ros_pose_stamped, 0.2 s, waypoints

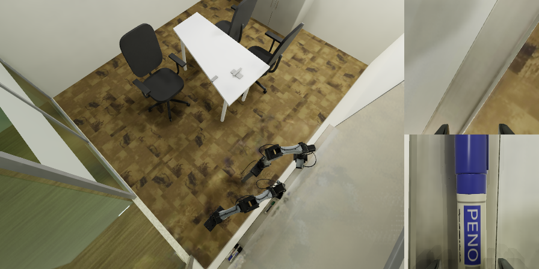R 270 215 22, 47 38 -80, 85 5 52, 31. L 221 500 163, 47 -4 -88, -78 -49 -39, 27. Camera -92 -374 1735, -27 29 -92, 72 69 0
right_pose: {position: {x: 0.2697, y: 0.2145, z: 0.0218}, orientation: {x: 0.614, y: 0.722, z: 0.311, w: 0.060}}
right_gripper: {position: 0.0306}
left_pose: {position: {x: 0.2211, y: 0.4998, z: 0.1631}, orientation: {x: -0.834, y: 0.494, z: -0.221, w: 0.105}}
left_gripper: {position: 0.0267}

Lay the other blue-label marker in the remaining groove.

right_pose: {position: {x: 0.2696, y: 0.2117, z: 0.0078}, orientation: {x: 0.616, y: 0.725, z: 0.303, w: 0.063}}
right_gripper: {position: 0.0317}
left_pose: {position: {x: 0.2213, y: 0.5001, z: 0.1642}, orientation: {x: -0.837, y: 0.490, z: -0.221, w: 0.103}}
left_gripper: {position: 0.0275}
